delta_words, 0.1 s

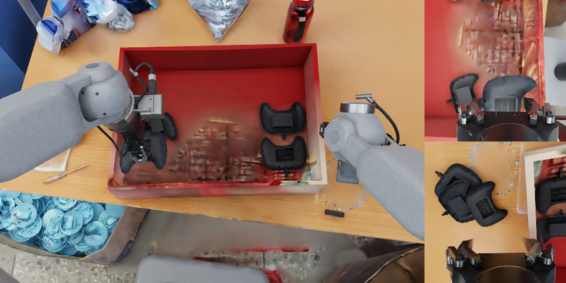R 325 967 362, 27 89 38, -96 22 17, 84. L -146 956 321, 15 99 1, 2 0 -100, 69. Camera 1135, 0 94 33, 100 0 0

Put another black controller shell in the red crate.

R right 18 down 20 near 18 tipnear 3 ccw 14 tipright 6 open 1 L down 16 near 2 ccw 2 tipleft 1 close 25
